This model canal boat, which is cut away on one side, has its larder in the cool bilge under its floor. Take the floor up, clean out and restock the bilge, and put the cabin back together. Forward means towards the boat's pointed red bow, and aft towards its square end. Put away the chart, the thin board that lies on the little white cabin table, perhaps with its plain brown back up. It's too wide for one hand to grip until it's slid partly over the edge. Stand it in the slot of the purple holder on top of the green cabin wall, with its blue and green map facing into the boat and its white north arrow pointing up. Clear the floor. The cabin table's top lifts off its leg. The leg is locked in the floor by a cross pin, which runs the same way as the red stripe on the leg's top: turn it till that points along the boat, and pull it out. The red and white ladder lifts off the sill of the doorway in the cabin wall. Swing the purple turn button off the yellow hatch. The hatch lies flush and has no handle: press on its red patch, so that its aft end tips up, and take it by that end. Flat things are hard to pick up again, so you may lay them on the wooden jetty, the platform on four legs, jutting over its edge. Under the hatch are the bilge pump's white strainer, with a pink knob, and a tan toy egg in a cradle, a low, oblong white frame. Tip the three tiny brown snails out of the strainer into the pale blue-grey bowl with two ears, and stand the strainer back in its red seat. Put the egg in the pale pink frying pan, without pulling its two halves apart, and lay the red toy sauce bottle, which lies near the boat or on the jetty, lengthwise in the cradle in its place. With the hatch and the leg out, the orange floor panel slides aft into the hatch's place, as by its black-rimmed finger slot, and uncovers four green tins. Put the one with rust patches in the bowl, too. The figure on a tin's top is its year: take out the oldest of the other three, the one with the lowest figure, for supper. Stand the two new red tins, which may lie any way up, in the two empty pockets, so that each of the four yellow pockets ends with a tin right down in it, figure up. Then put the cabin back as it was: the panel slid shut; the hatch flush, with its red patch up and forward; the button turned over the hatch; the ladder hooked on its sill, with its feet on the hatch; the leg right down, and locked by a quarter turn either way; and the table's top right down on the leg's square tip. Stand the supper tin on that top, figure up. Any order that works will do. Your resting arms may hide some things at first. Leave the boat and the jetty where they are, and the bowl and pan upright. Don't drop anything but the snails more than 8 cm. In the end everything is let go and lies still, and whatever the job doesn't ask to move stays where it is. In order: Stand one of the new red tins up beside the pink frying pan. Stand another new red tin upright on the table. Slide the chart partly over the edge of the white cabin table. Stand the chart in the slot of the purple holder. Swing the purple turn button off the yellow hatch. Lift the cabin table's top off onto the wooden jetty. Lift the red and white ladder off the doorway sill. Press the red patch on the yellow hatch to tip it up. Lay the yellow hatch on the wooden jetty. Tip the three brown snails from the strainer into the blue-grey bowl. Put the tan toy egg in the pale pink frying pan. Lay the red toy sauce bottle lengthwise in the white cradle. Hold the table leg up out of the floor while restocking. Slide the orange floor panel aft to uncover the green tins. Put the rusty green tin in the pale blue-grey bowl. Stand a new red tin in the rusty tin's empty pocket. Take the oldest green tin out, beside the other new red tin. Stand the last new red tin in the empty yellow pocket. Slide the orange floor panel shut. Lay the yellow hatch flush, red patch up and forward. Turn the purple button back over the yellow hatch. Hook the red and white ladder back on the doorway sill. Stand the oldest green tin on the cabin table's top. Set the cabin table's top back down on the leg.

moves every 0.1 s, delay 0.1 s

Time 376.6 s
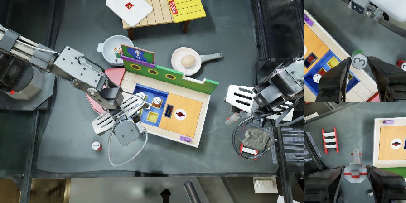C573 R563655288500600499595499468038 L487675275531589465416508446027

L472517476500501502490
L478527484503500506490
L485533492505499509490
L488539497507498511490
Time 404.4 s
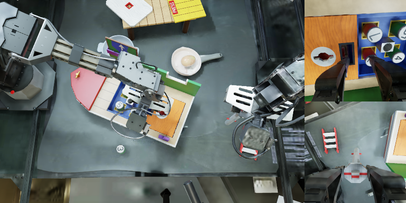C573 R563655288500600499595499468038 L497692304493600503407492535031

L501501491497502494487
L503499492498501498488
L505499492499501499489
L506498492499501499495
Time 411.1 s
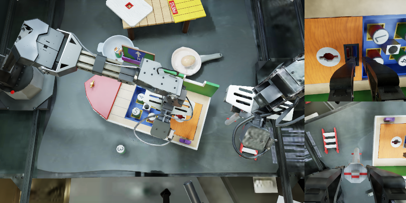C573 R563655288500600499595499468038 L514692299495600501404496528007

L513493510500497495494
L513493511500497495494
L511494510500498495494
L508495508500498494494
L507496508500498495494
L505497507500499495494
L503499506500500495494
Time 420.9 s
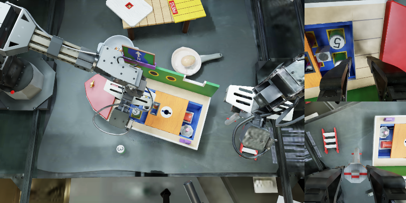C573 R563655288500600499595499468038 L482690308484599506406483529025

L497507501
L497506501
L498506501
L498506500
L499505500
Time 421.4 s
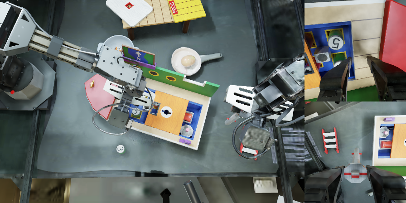C573 R563655288500600499595499468038 L481690308483598506406482529025

L500503500
hold
hold
hold
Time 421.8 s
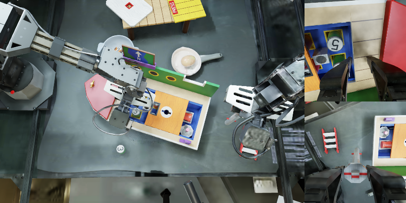C573 R563655288500600499595499468038 L481691308482598506406481529025

hold
L503492498500500502510
L507484495501500504510
L521485491501500503506
L531490487
L525495489
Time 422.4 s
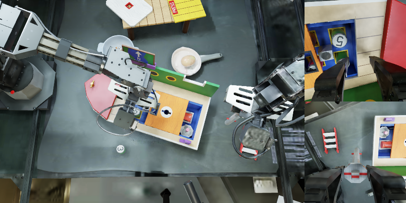C573 R563655288500600499595499468038 L485689307478597507407477529034

L523496489
L523496488
L523495487
L520495488
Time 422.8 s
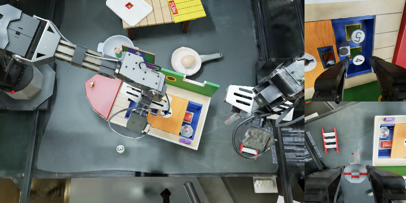C573 R563655288500600499595499468038 L493689305478597508407476529034

L515498490
L511500492
L509501492
L507500493
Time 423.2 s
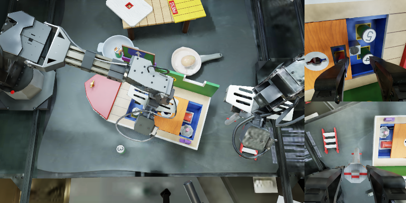C573 R563655288500600499595499468038 L497690304477597508407476529034

L505499493
L502499494
L502500495
L502503495
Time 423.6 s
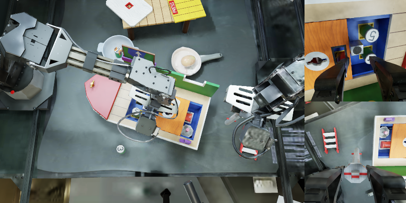C573 R563655288500600499595499468038 L498690303478597508407477529034

L502505495
L501507495
L500507495
L499506495
L498506495
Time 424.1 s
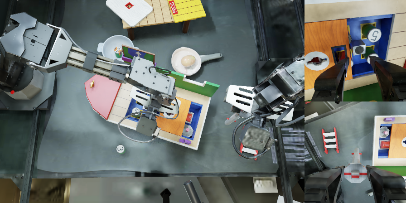C573 R563655288500600499595499468038 L499690303480598507407478529034

L498506496
L498506496
L498506496
L498506496
L498506496
L498501496
L498497495
L500496495
L503494494
L506495493
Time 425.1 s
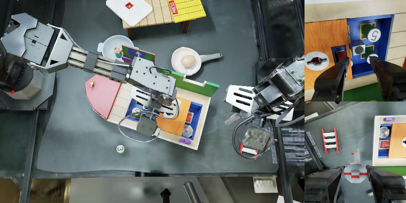C573 R563655288500600499595499468038 L499690303478597508407477529034

L509495492
L508495492
L505494493
L503494494
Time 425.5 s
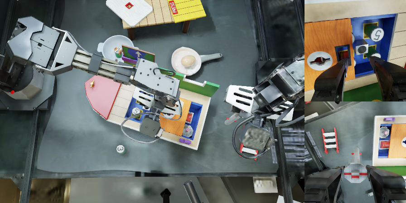C573 R563655288500600499595499468038 L501690303477597508407476529034

L502494494
L503497494
L502500494
L501502495
L501503496
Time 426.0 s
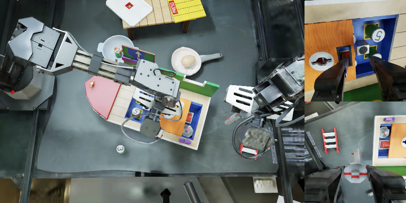C573 R563655288500600499595499468038 L501690302478597508407477529034

L499506497
L498506497
L498504497
L497502498
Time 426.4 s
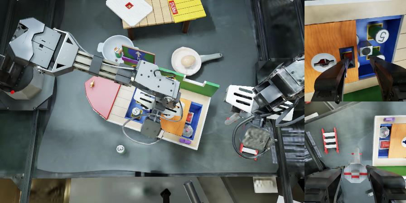C573 R563655288500600499595499468038 L502692302479598507407478529034

L497501498
L497501497
L498500497
L498500498
hold
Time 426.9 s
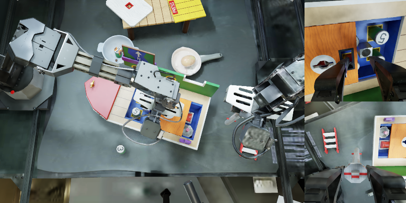C573 R563655288500600499595499468038 L502692301479597507407478529034

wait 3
L497499501
L494498502
L495496502
L495492502
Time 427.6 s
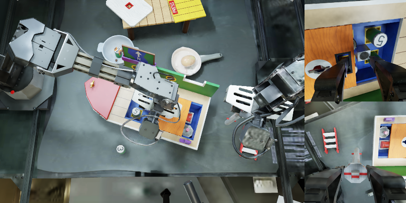C573 R563655288500600499595499468038 L500694302477597508407476529034

L495491502
L495491502
L495491502
L495491503
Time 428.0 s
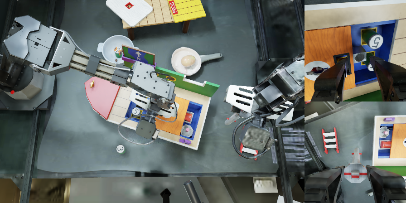C573 R563655288500600499595499468038 L497694302477597508407476529034

L495491503
L495491503
L494491503
L493492504
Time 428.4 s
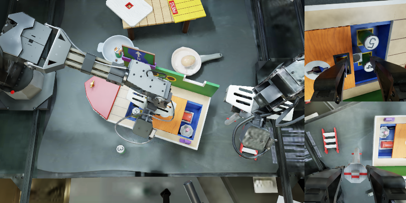C573 R563655288500600499595499468038 L496694303478597507407477529035

L500500500
L500500500
hold
hold
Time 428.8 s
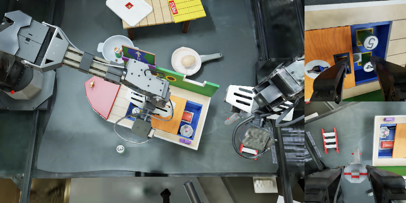C573 R563655288500600499595499468038 L496694303479598507407478529036

L500492500
L500484500
L501478499500498500500
L503474498500496499500
L508477497500489497500
